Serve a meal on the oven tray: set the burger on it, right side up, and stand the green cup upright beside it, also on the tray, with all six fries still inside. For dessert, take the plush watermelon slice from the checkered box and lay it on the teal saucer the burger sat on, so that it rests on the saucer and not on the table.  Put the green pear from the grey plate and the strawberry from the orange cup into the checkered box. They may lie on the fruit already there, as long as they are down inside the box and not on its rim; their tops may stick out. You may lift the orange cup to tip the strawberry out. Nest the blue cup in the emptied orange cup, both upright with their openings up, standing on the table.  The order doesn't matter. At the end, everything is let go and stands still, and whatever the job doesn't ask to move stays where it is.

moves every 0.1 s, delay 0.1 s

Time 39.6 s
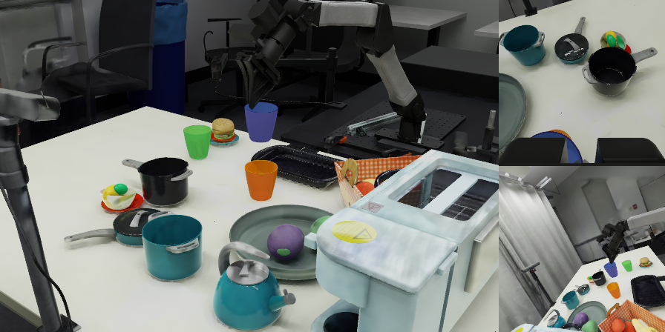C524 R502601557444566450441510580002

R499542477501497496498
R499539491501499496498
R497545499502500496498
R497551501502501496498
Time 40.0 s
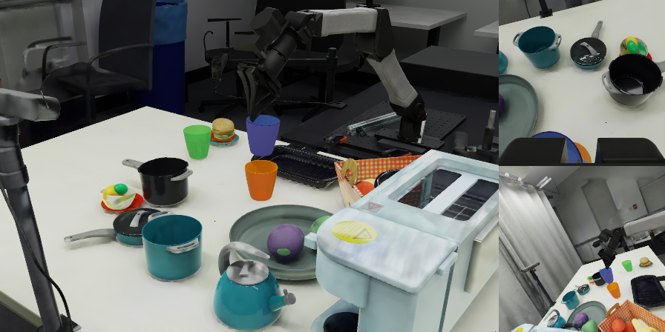C524 R503607549446566447437510577002

R496545500501501497498
R495539499
R494530498
R494528499499501500498
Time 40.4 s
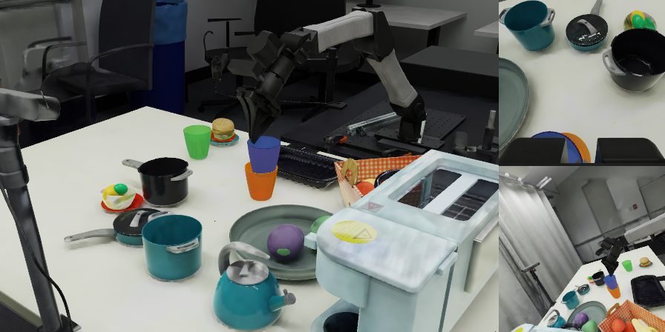C524 R504620549449569448437511577002

R496524500
R496522500
R498522501
R499520502
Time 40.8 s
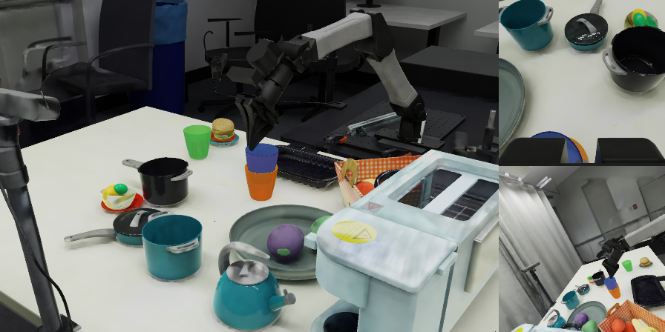C524 R503624548448567448437511577002

R500517503
R500516503
R501517503501501497498
R501517503501501497498
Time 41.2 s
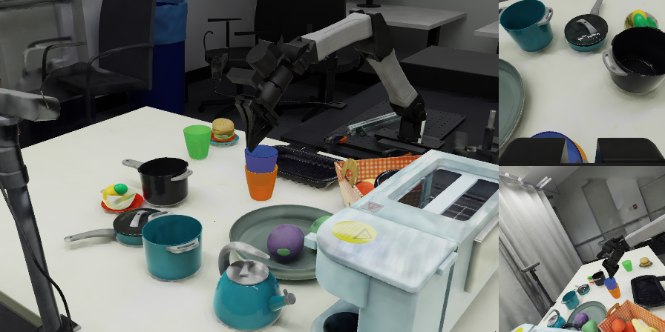C524 R502624548447567447437511577002

R501509503501501498514
R500499503500501500514
R499490502499500501513
R500484502498500502500
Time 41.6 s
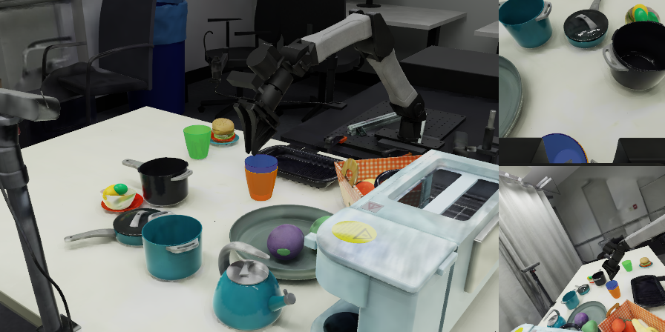C524 R503626548448568448437511577017

R500480502498500503500
R501476502497500503500
R501476502497501503500
R501478502497501503500
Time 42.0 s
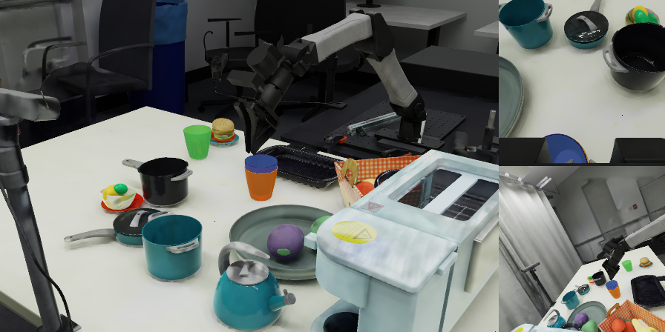C524 R503625548448567447437511577016

R501482502498500502500
R500487502
R501489502
R501489502
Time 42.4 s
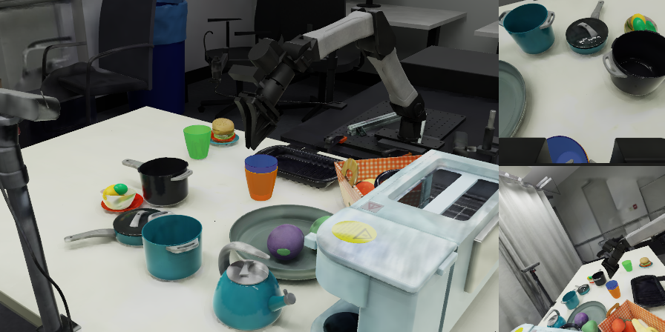C524 R503622548447566446436511576016

R501490502
R501491501
R501493501
R501497500
hold
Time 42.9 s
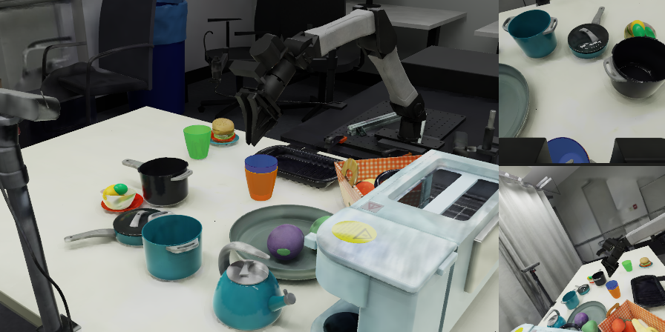C524 R503620548446564445436511576016

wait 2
R498487508500502501500
R495471514499503503500
R488473529500507501500
R480478544502510500500
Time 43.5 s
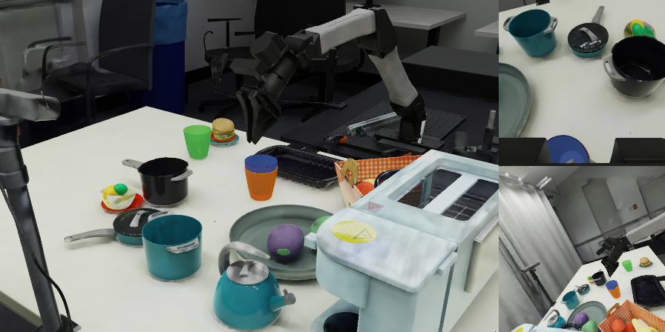C524 R503617549446564446436511576016

R474492563504515497506
R473507576507518494506
R477516583509519492527
R479516585509520492522
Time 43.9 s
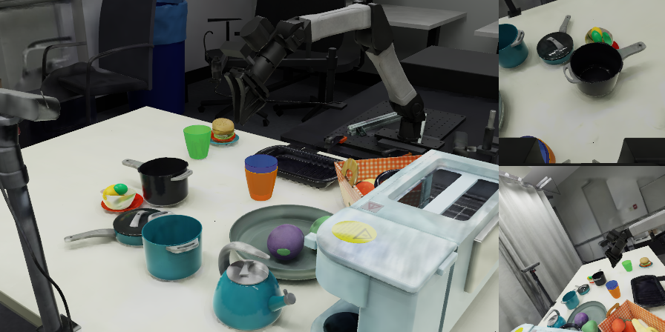C524 R495613567440566454447511584028

R482514585509520493536
R484513586509521493521
R488515587509521493518
R491516588510521492500
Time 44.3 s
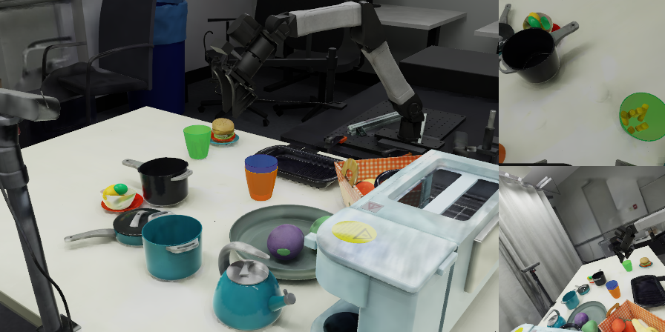C524 R489616593438572470466510593071

R496518588509521492500
R499520587509520491500
R503522576509518491500
R505522566508515491500
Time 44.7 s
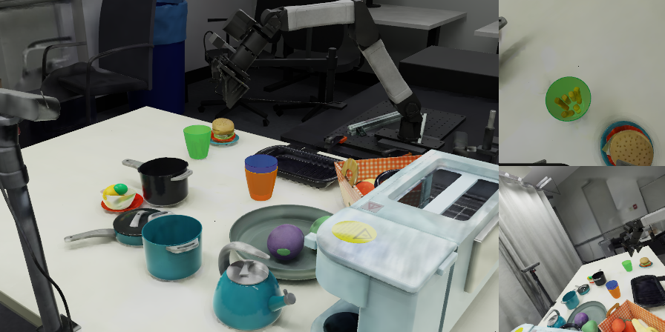C524 R487617619438577486486506599073

R505521548507511492500
R504520537506509493500
R503519523505506494500
R501519515505504495500
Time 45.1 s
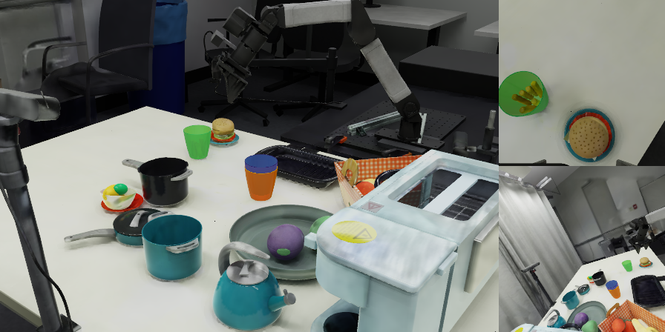C524 R488618633440580495497504600073

R500518511504503496500
R499518510504502496500
R499518510504502496500
R499518510504502496500
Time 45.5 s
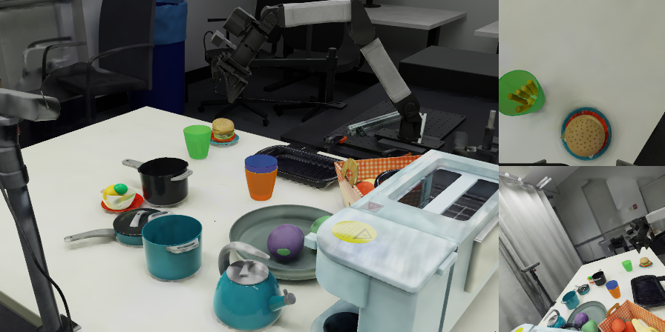C524 R488618633441580496498503600073

R500518509504502496500
R500516507503502496500
R500511505502501497500
R500505502
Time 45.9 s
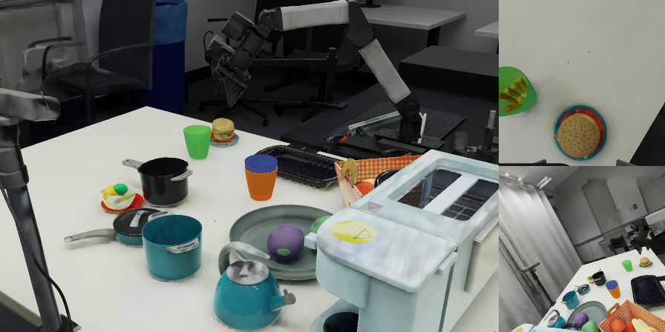C524 R488622635443582500500500600073

hold
R499496499
R499496499
R499497499
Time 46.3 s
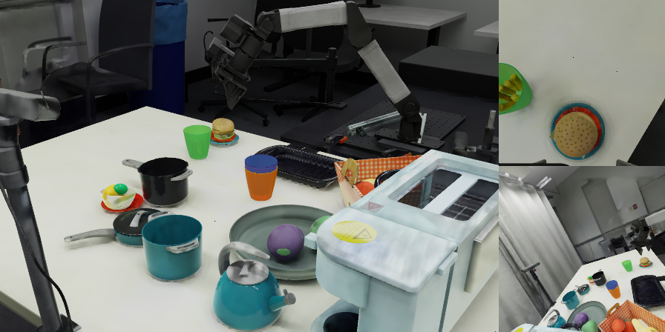C524 R488623636444583501500499600073

R500498499
R500498499
hold
hold
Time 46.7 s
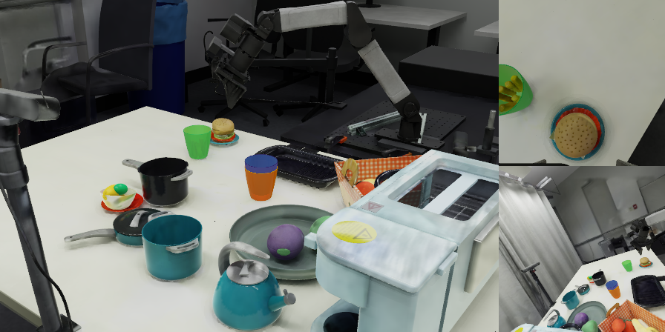C524 R488623636444583501500499600073

R493506496500499503500
R485512493500498505500
R480525490500498506500
R477538488500497505500
R481546491499498502500
R485546491499498499500
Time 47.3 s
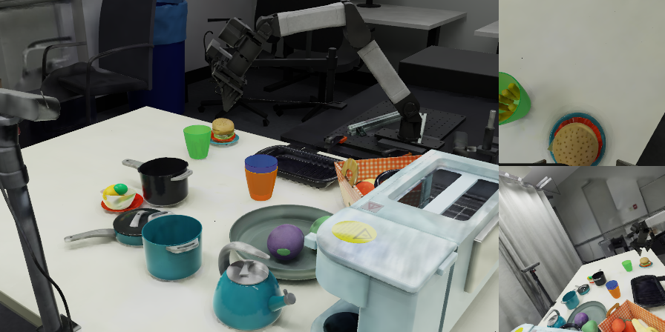C524 R484627636441580501500499600073

R489538491
R491531490499498499500
R491525490
R492523491
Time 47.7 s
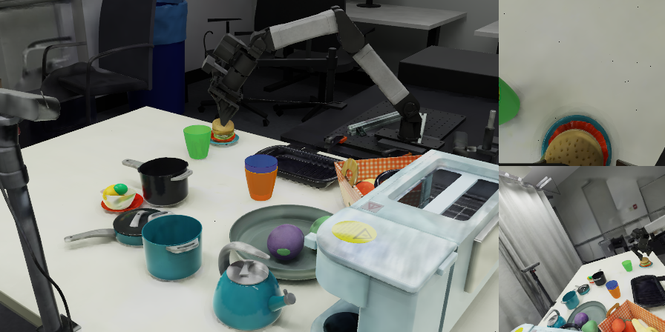C524 R483637636443582501500499600073

R494522491
R495521491
R497521491
R499521491500498498500
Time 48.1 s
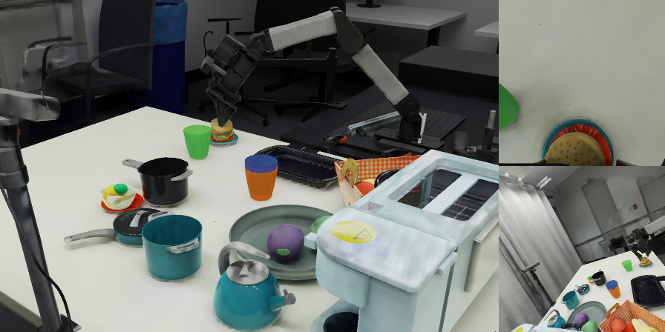C524 R481637636441581501500499600073

R499521491500498497500
R499520491500498497500
R500514493500499498479
R503505497500499499479
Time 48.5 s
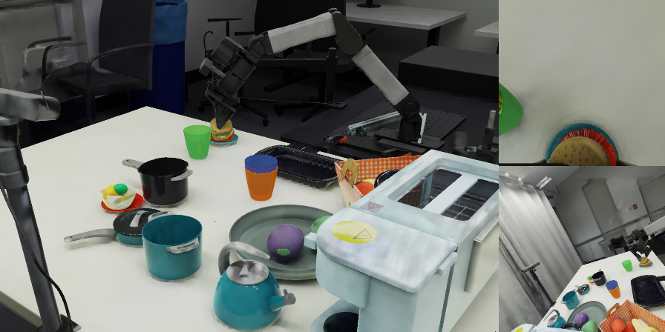C524 R480640634441581500499500600069

R502487499500500502489
R502482500500500503493
R502478500500500504493
R502475500500500505492
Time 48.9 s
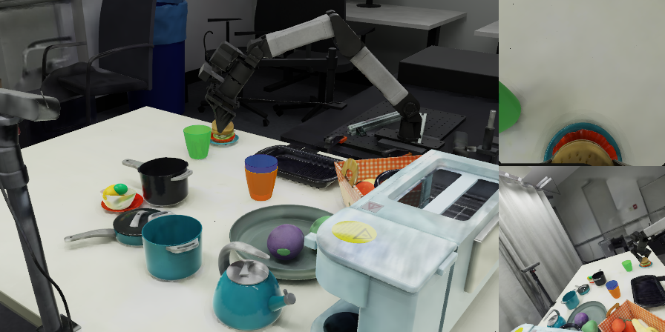C524 R480641634442582499498500600061

R502475500500500505490
R502475500500500505490
R502475500500500504490
R502475500500500504490
R501476500500500504490
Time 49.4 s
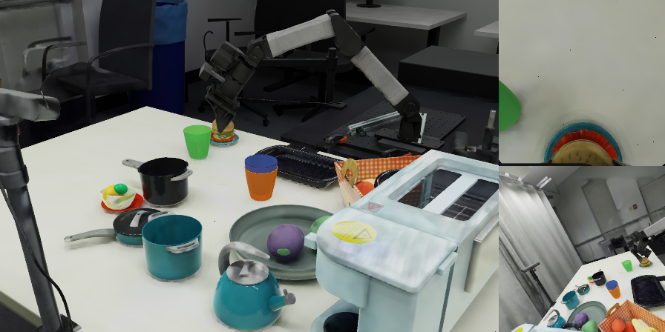C524 R480641634442582499498500600060

R500477500500500504490
R499479500500500504490
R499486500
R500496500
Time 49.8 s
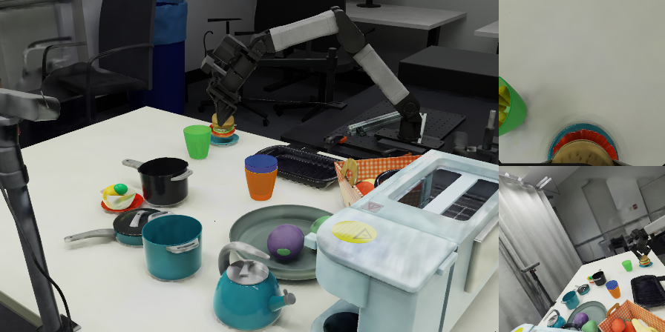C524 R480635634439579499498500600060

R501503500
R501505500
R501505500
R501505500
R501505500
R501505500
R500504500
R500504500
R500504500
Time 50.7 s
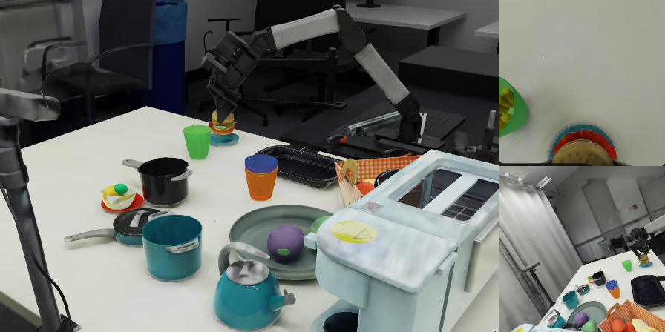C524 R480634634438579499498500600060

R500504500
R499503500
R500487496500500503490
R501471493500499506490
R509465478499496507490
R516460463499493507490
R525460448499489507490
R527464440499487507490
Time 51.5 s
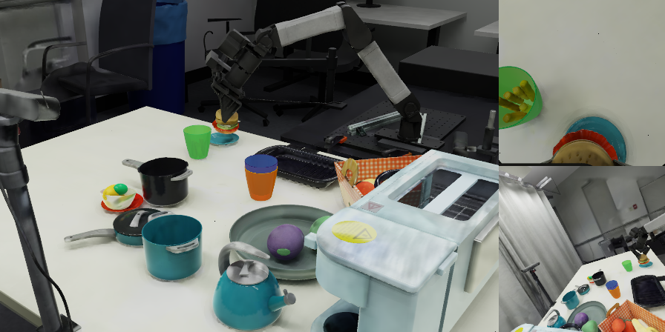C524 R484631627438579496494500600060

R535474436499486506490
R537481436499485505490
R542485438498485504490
R543485439498484505490
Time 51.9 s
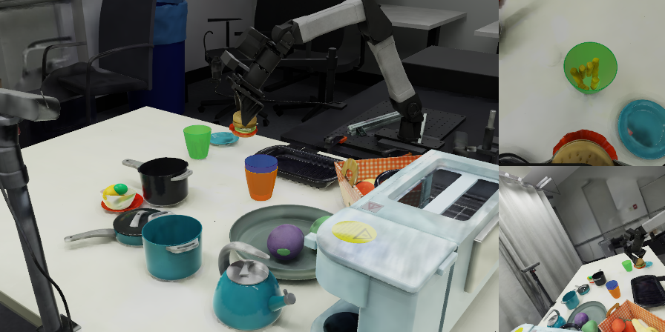C524 R499627606442580486477500597060

R547485442498484505490
R549485443497484506490
R552488447497483506490
R555492450497483505490
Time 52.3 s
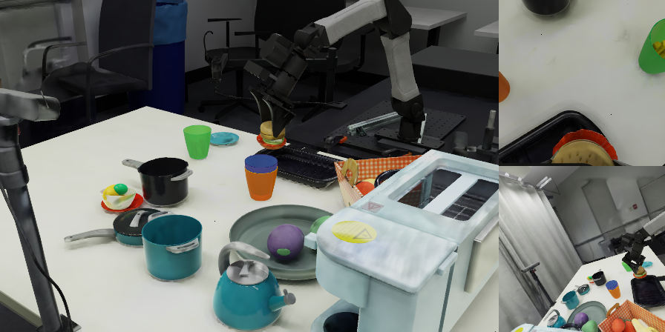C524 R518628588448582476458500591060

R553497457497484504490
R549501462497485504490
R537511472497489503490
R527520479497492502490
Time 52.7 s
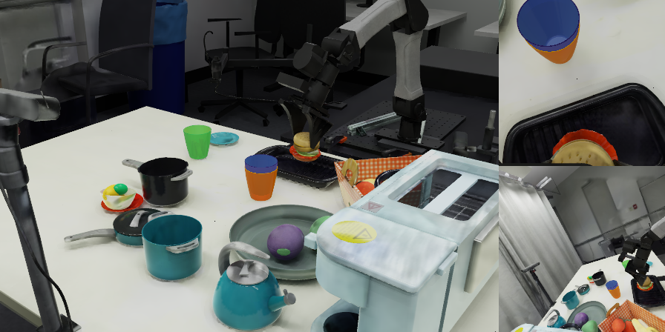C524 R539632575456584468441500580060

R510519486496496504490
R498516489495498505490
R491509489494500506490
R489507489494500506490
